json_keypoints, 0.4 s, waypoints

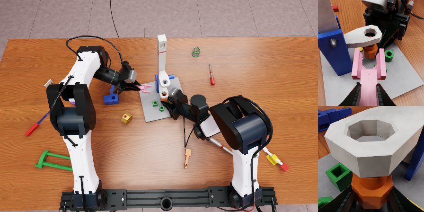R 394 -5 32, 58 75 -32, 79 -62 -3, 30. L 418 109 115, -15 -85 -51, -98 18 0, 15. Camera 58 35 795, 37 -1 -93, -2 -100 1
{"right": {"points": [324.5, -95.3, 69.9, 374.2, 10.3, 32.7, 413.2, -20.2, 31.2]}, "left": {"points": [436.7, 210.6, 175.4, 400.9, 111.9, 114.6, 435.7, 105.6, 114.7]}}

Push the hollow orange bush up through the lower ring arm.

{"right": {"points": [326.6, -94.5, 90.9, 389.4, 3.2, 58.9, 405.2, -9.0, 59.2]}, "left": {"points": [436.7, 210.7, 175.5, 408.5, 110.7, 114.7, 428.2, 107.1, 114.8]}}
